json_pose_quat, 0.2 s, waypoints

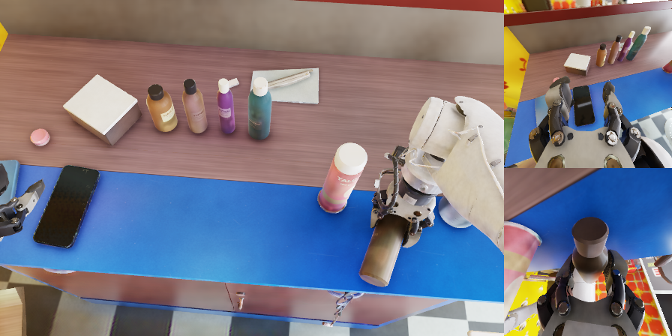R 487 -259 32, -27 10 -96, -35 -94 0, 56. L 460 347 201, 93 -27 -25, -27 -96 1, 56. Camera 222 -26 781, 44 4 -90, 8 -100 0
{"right": {"position": [0.487, -0.259, 0.032], "rotation": [0.028, -0.974, 0.174, 0.144], "gripper": 0.056}, "left": {"position": [0.460, 0.347, 0.201], "rotation": [0.090, 0.785, -0.105, 0.604], "gripper": 0.056}}

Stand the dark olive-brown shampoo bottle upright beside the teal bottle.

{"right": {"position": [0.494, -0.265, 0.050], "rotation": [0.022, -0.979, 0.171, 0.111], "gripper": 0.016}}
